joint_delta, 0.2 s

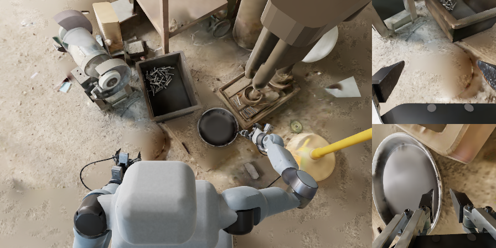R joints -44 35 -27 57 101 -28 -13, 436 -399 46, 41 38 -83, -29 -81 -51, 27. L joints 116 -73 -30 -123 -12 15 -3, 294 226 229, 79 -9 -60, -12 -99 -2, 101. Camera 21 -49 1541, 30 -1 -95, 0 -100 1

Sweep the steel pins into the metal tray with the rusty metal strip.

R451444497664473582571501
